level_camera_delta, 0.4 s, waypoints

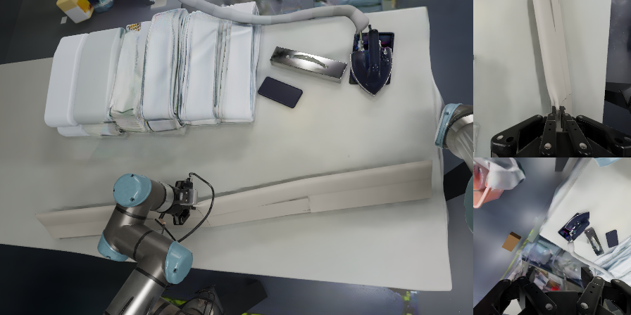R 333 623 606, -24 87 43, -87 0 -50, 87. L -436 891 122, 0 100 0, -1 0 -100, 9. Camera 1058, -29 92 27, 95 31 0

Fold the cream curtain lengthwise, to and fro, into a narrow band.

R500500500500500500501 L500508512501500500491
